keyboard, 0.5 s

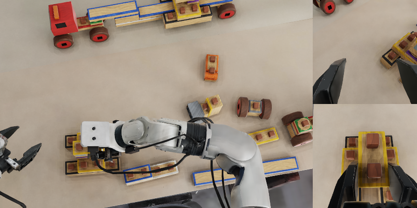R -144 842 176, -70 72 -6, -8 0 100, 31. L -285 809 190, 49 51 71, 82 0 -57, 61. Camera 929, 0 95 32, 100 0 0

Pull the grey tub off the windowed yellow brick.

R> a4 r6 j1 x31
